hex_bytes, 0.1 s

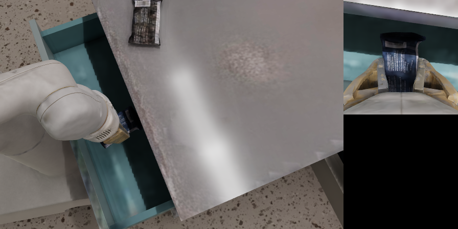R -120 742 207, 22 97 11, 50 -1 -86, 50. Camera 625, 0 95 30, 100 0 0

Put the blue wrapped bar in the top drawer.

7F87F68BB800800800F23
